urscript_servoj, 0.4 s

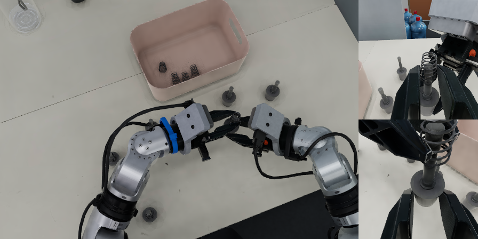R joints -3 -46 -13 -22 28 38 53, 281 -165 113, 54 69 -47, 78 -62 -1, 26. L joints -52 7 -30 6 -22 34 -42, 284 -157 175, 4 -99 -16, -100 -4 -1, 17. Camera 73 17 954, 29 -10 -95, -32 -95 0
servoj([-0.0572, -0.8074, -0.2199, -0.3808, 0.4808, 0.6655, 0.9206]) # right
rq_move(174) # right
servoj([-0.9115, 0.1147, -0.5189, 0.1046, -0.3820, 0.5946, -0.7318]) # left
rq_move(202) # left

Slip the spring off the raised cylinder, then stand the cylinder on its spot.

servoj([-0.0431, -0.8045, -0.2280, -0.3655, 0.4748, 0.6471, 0.9232]) # right
rq_move(217) # right
servoj([-0.9701, 0.1449, -0.4494, -0.0085, -0.4518, 0.7650, -0.7190]) # left
rq_move(228) # left
